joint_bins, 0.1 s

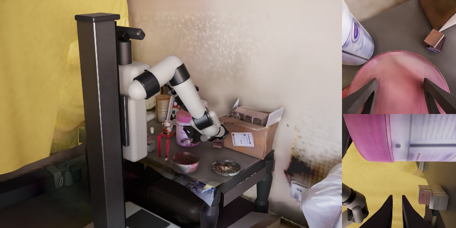R joints -21 19 -32 -61 73 56 -57, 435 32 136, 9 99 6, 1 6 -100, 11. L joints -19 22 -22 -106 31 69 1, 553 84 191, 53 -29 -80, -49 -87 -1, 58. Camera -1063 -1122 905, 72 60 -34, 64 -77 0

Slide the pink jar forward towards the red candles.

128 128 128 128 128 128 128 33 125 125 129 129 128 132 129 163
